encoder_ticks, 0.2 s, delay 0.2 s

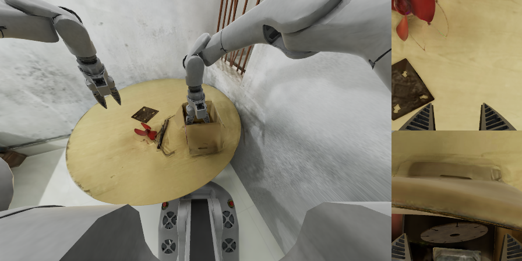R joints 61 3 -137 -62 16 54 54, 470 2 108, -9 -8 -99, -23 97 -6, 115. L joints -71 67 124 -85 13 -37 -78, 552 479 225, 17 26 -95, -61 79 11, 58. Base. Head 0 50. Camera 45 25 598, 64 -1 -77, -1 -100 1
2743,2077,485,1339,2230,2662,2665,115,1238,2816,3463,1079,2191,1630,1163,58,0,0,2048,2048,2620

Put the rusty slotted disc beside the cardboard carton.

2739,2078,485,1341,2227,2662,2663,116,1238,2816,3463,1079,2191,1630,1163,60,0,0,2048,2048,2619
